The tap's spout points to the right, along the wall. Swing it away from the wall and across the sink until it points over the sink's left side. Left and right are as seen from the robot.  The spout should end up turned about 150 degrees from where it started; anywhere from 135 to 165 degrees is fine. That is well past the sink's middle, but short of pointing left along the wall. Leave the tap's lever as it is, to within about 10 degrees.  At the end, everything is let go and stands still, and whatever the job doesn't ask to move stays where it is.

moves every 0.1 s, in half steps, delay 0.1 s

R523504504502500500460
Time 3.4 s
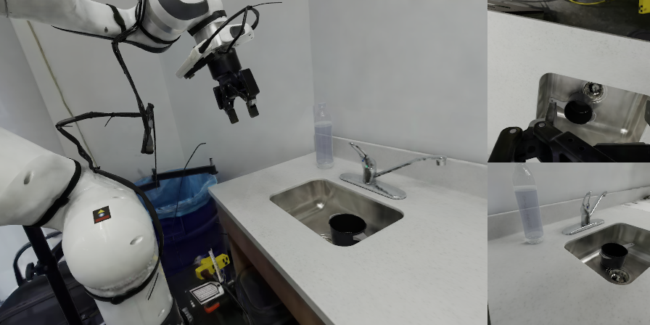C518 R498533400520597489443521579088e406476318

R546510510504500497460
R584516517508502497460
R617524520507502495460
R650530522509502494460
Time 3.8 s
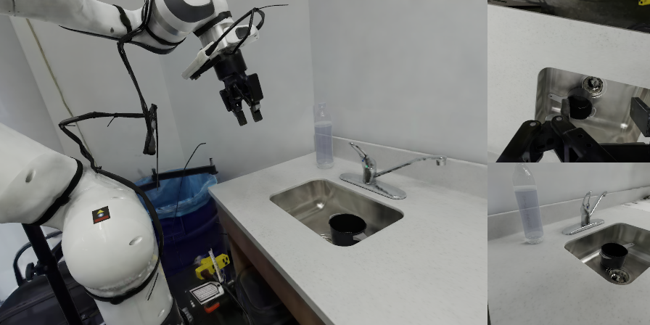C518 R506535403521597492444519581055e410474321

R671532526509502494460
R683530532511500494460
R688528538511500494465
R690528539511500494474
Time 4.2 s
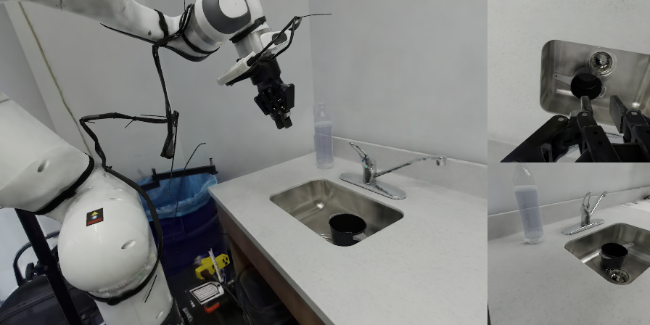C518 R526540406524597497446515583021e420470328

R690528541511500494484
R693526543511500494494
R693526543511500492500
R695526542511500492500
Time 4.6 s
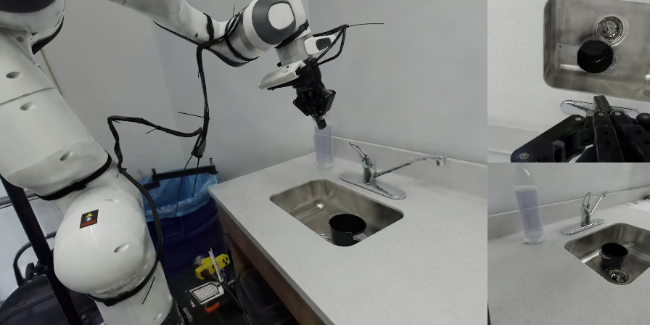C518 R554546411527596505448510585000e441468338

R695528542511500492500
R695528542511500492500
R696528542511500492500
R698528542510498490500
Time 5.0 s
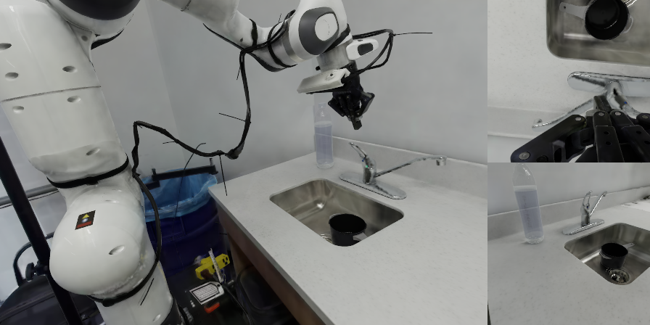C518 R580551417530595511450506587000e461472345

R701528543512498490500
R701530543512500490500
R701530545513500492500
R699536546513500492500
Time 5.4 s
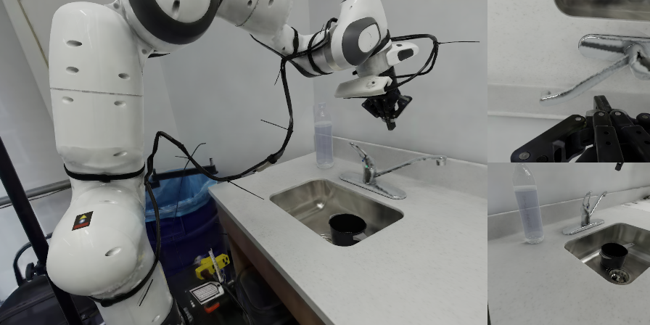C518 R605556421534593515452503587000e480482352

R700540548513498492500
R677558546509498494500
R654574542506498497500
R618590534
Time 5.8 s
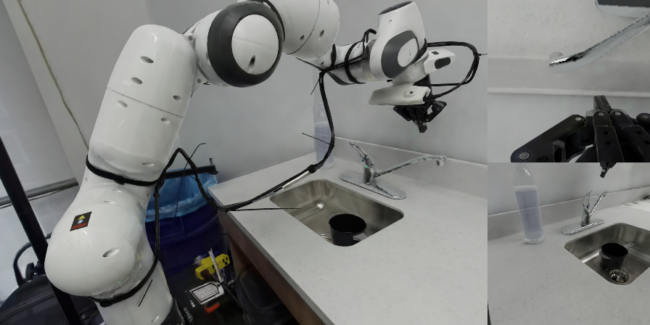C518 R629565426537591519453501588000e498498357

R590596528
R563590523
R542582521
R529560517
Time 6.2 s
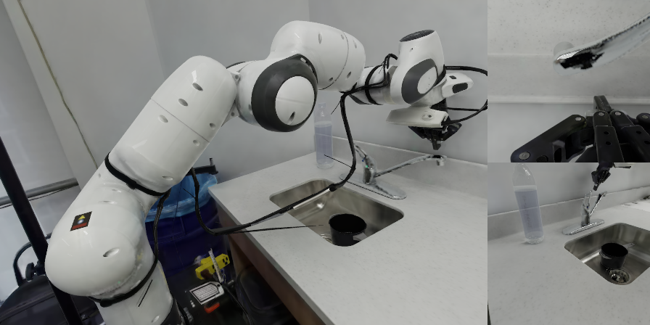C518 R638580428536591520453499588000e507514361

R525544514
R522518508499496494500
R519502505499496494500
R517492503499496494500
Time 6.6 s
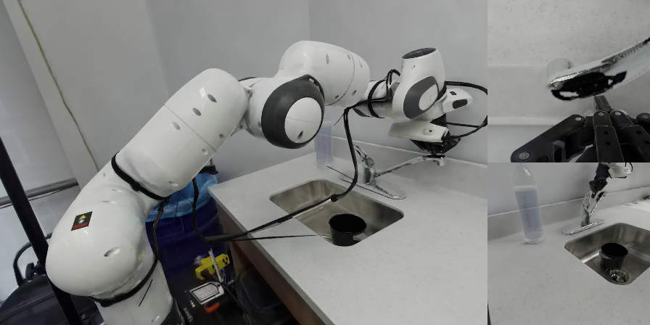C518 R640588429535591520452499588000e510520363

R515488503499498494500
R513490504
R513492502
R511496502
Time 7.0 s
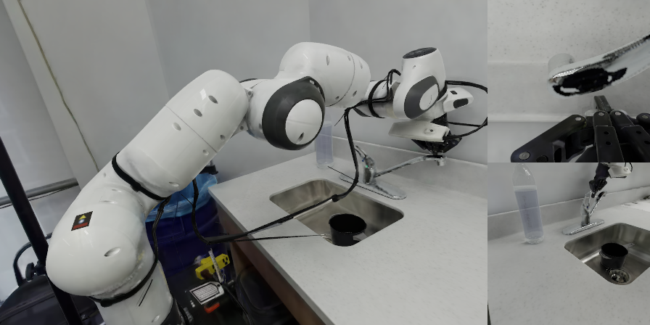C518 R640587430536591520452499588000e510521363

R509498503
R504500501
hold
hold
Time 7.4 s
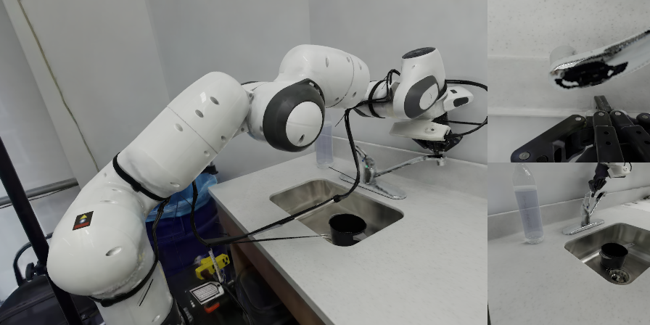C518 R642587430537591520451501587000e510522363

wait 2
R486498490500498502500
R472498479500496502500
R456500467498494502500
R439498454499492504500
R422494441497490507500
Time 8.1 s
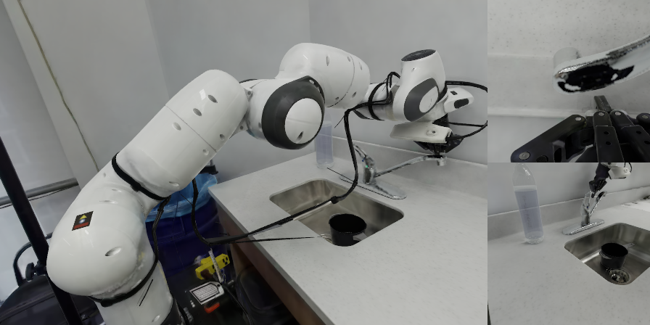C518 R641588428539590521450501586000e509518362

R411490435497490509500
R390488430496488511500
R375490429496486511500
R351492429496484511500
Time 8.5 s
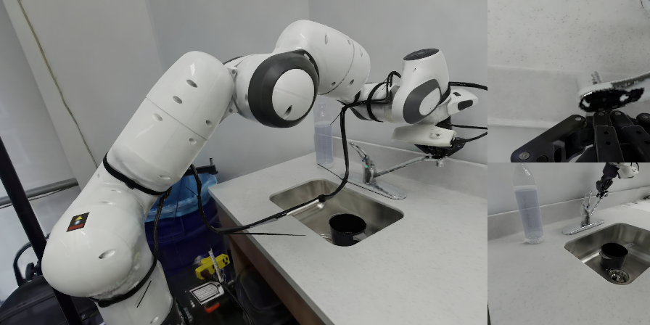C518 R635587420537590522446502584000e505507356

R335494430494482511500
R318496437494482511500
R308496447494480509500
R303496464494480509500
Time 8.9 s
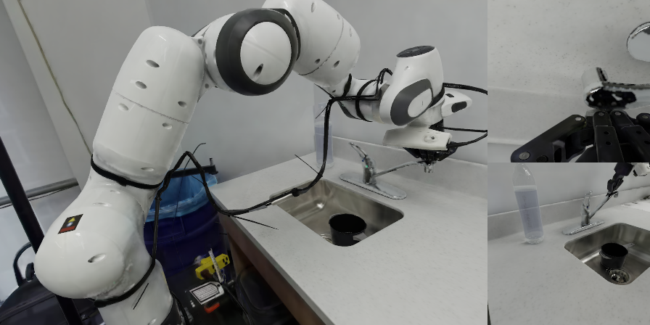C518 R620586413533592524440501580000e496493350

R299496477492480510500
R302496495491480508500
R306496506491482508500
R313498523493482505500
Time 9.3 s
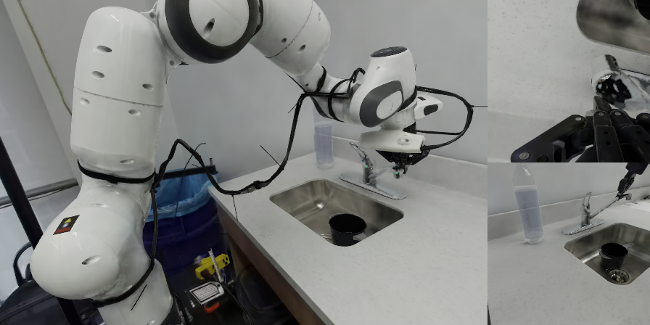C518 R599586413528593524433500574000e485483347

R321498532493482505500
R332498548493480505500
R342498559491480506500
R357498572491482506500
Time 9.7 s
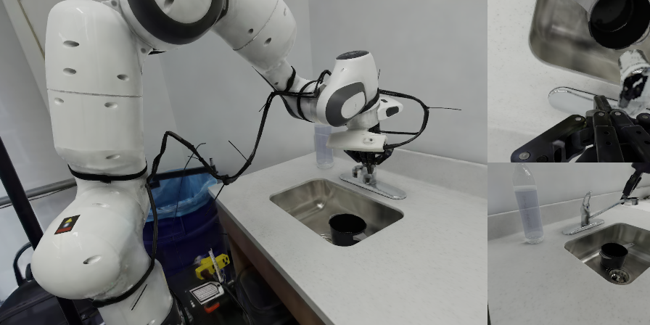C518 R582585420524594525428500569000e476477347

R366498581491482506500
R382500590491484506500
R393500596489484506500
R412502601489486506500
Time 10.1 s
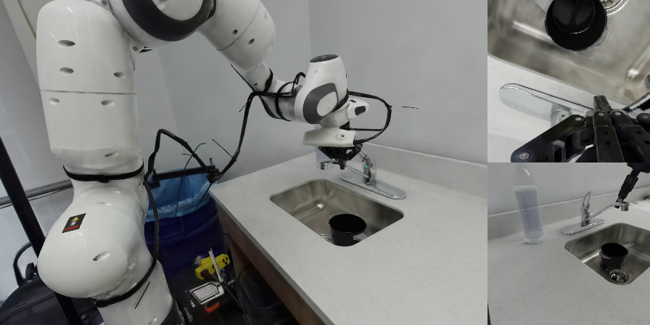C518 R565585436520595526421500561000e472476351

R433500612489486506500
R457502613489486506500
R477506610491486506500
R490508593493490505500
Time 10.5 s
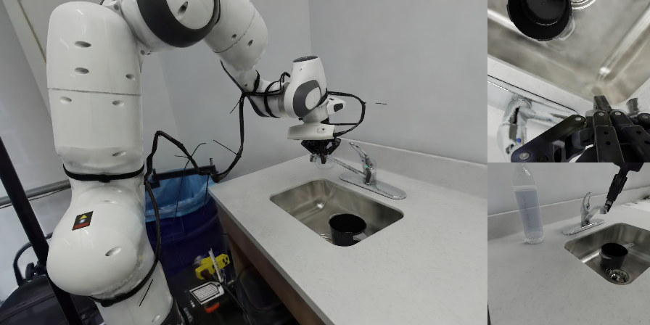C518 R558584450516595525417500555000e473478354

R498508580493492505500
R499506551492496503500
R495504529492498503500
R492502514494500501500
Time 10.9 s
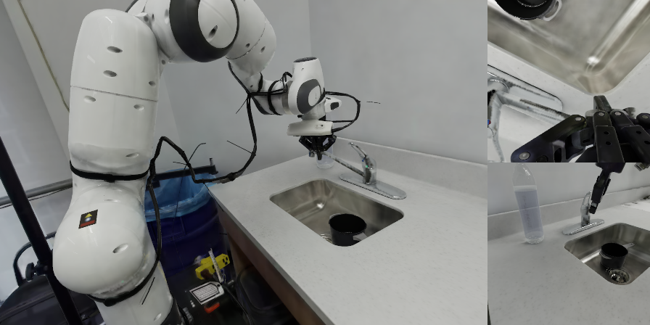C518 R559585461513596525414499551000e478482359

R491500504494500501500
R488500500494500499500
R486500501494500499500
R486500501
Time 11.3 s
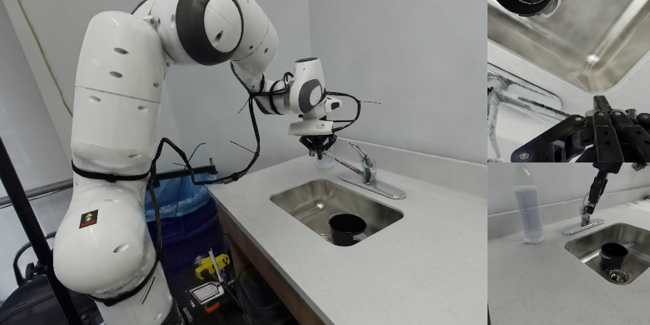C518 R559585462514596524414500551000e479483360

R488500500
R493500497
R497500494
R501500494
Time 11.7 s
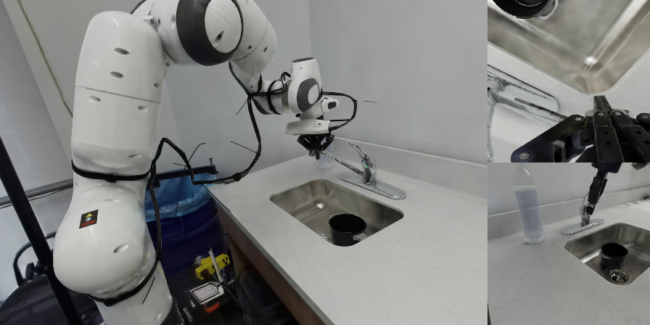C518 R558585463513597522414500551000e479483360

R501500494
R501500496
R501500496
R501500496
R501500496
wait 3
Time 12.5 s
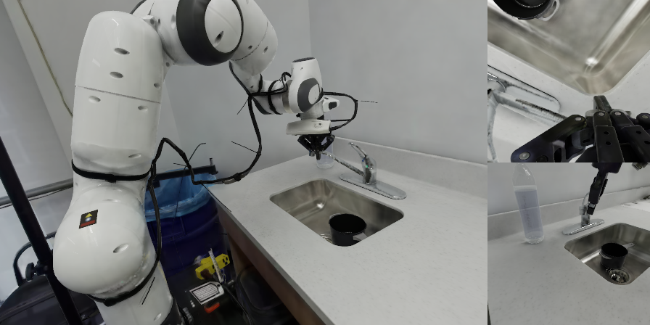C518 R558585462513597522414500552000e479483360

hold
R495478485500500500540
R490458469500500500540
R486422446500500500540
R479396427500498502540
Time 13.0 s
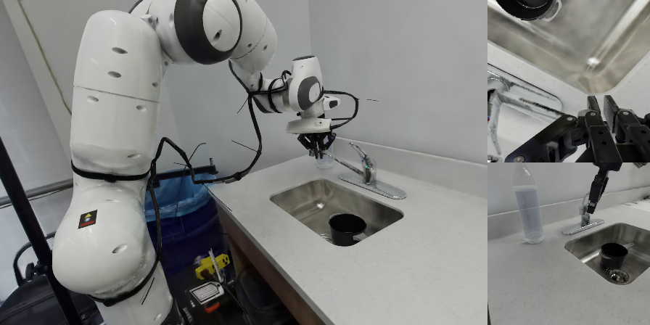C518 R559583460514597522415501552017e478482359

R473400428500498502540
R472416436500496502540
R472452458502496500540
R476482478502496502538
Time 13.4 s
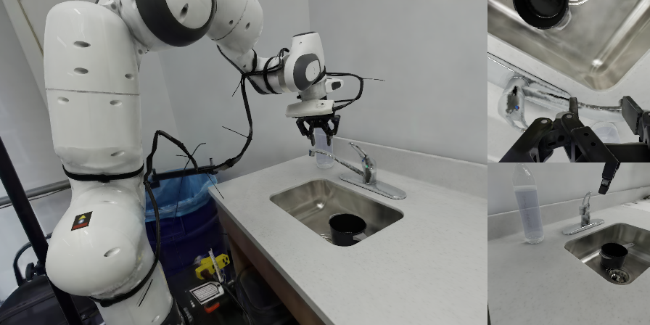C518 R558567451514597521415501552059e470476353

R480500491502496502529
R485504497503498504520
R490502500505498503511
R492498499
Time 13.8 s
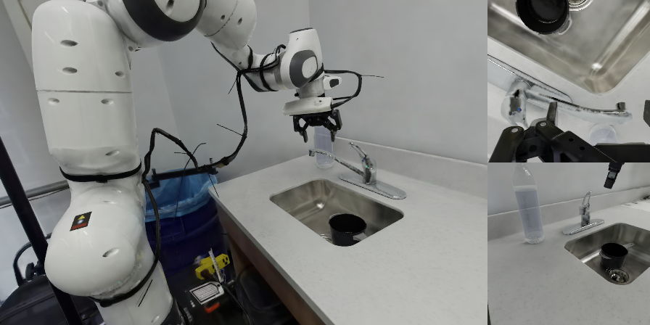C518 R556568450514597520415501552087e467475352

R494496499
R496496499
R498496500
hold
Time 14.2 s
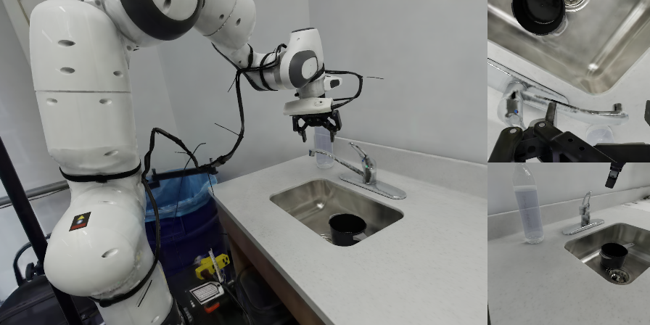C518 R555567449512597522414499551088e467474352

hold
hold
hold
hold
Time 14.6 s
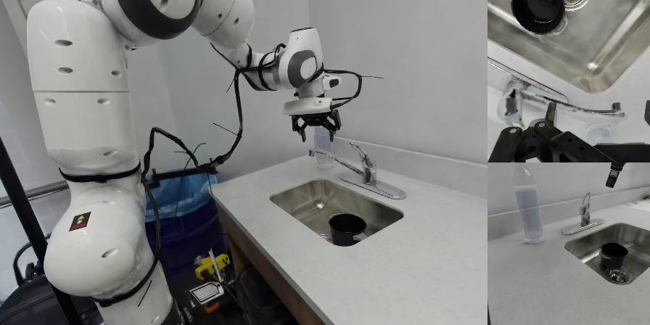C518 R555567449513597522414500551088e466474352

hold
hold
hold
hold
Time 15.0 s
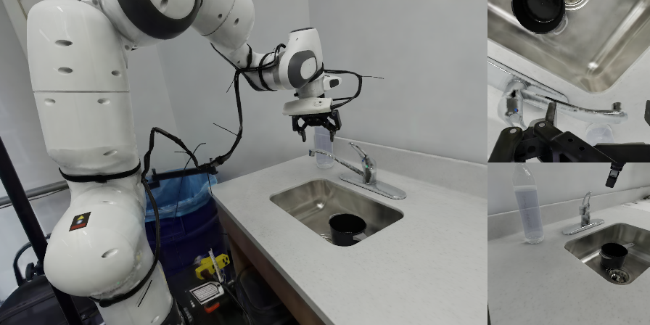C518 R555567449513597522414500551088e466474352

hold
hold
hold
hold
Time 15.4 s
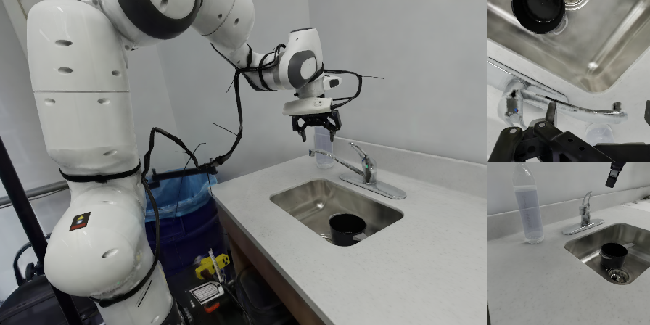C518 R555567449513597522414500551088e466474352

hold
hold
hold
hold
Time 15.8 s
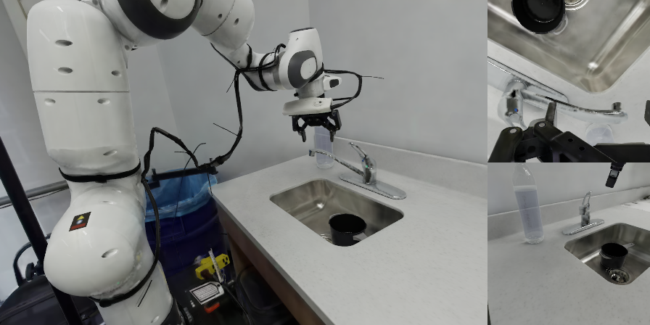C518 R555567449513597522414500551088e466474352

done
